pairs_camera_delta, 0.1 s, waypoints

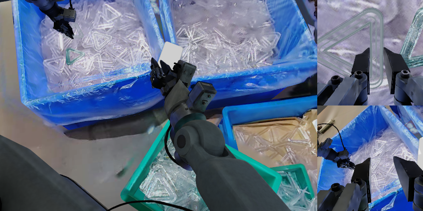R -3 -123 722, -29 -67 68, 84 15 52, 28. L -382 -309 1141, 20 39 90, -2 92 -39, 16. Camera 1208, 0 -38 -92

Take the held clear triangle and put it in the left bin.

R: position x=+1 y=-1 z=+0 rotation rx=+0.0 ry=+0.0 rz=+0.0 grip=+1 | L: position x=+2 y=+2 z=+9 rotation rx=+0.5 ry=+0.8 rz=+0.0 grip=-16
